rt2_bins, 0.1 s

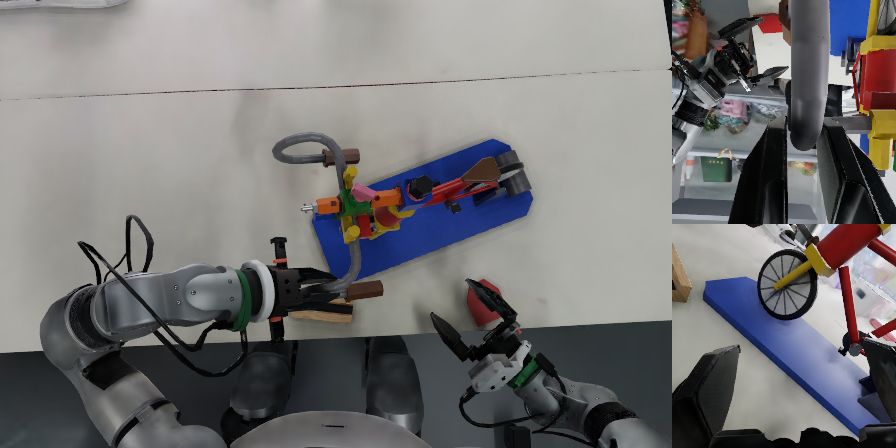R 187 -161 81, 70 70 -11, 61 -52 60, 70. L 199 8 206, 10 -78 -62, 98 19 -7, 12. Camera 176 -7 862, 15 2 -99, 3 -100 -1

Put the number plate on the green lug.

0 127 124 125 131 139 121 34 129 129 128 127 130 125 255
